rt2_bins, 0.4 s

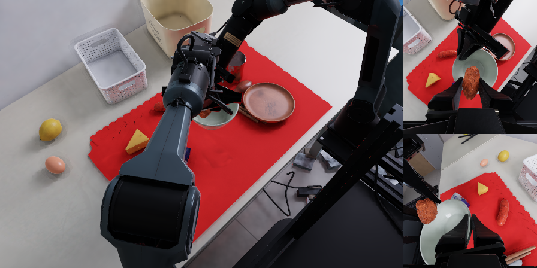R 306 -40 147, -7 78 -62, 91 -21 -37, 7. L 241 0 192, 25 -32 -91, -76 -65 2, 36. Camera -90 299 785, 39 -34 -85, -67 -75 0

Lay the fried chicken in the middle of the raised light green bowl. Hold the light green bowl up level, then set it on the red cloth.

0 128 128 128 128 128 128 255 128 128 127 128 128 127 198
